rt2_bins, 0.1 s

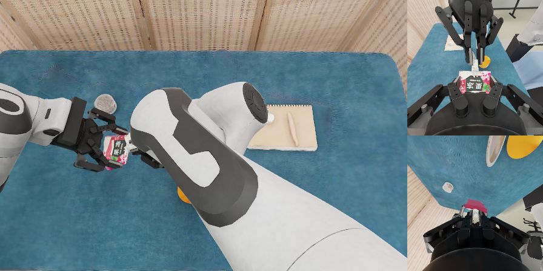R 464 171 224, -4 70 -71, -95 -25 -19, 16. L 462 219 189, 1 -71 -70, -100 -2 0, 69. Camera 256 -5 858, 37 4 -93, 12 -99 0

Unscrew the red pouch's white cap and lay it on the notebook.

0 128 128 129 128 111 146 254 128 128 128 128 128 128 165
